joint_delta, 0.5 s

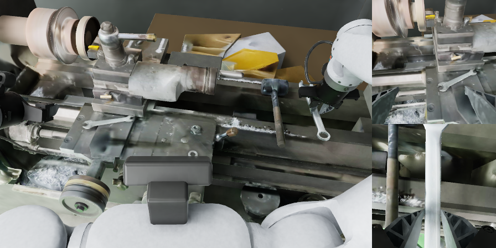R joints 74 -47 -91 -96 150 54 -15, 432 -385 77, 24 -4 -97, -8 -100 3, 19. L joints 3 28 -28 -137 -117 52 11, 350 301 177, 78 -20 -59, -26 -97 -1, 78. Camera -153 -14 676, 67 -2 -74, -1 -100 2

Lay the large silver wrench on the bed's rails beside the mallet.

R299510535651457402580481
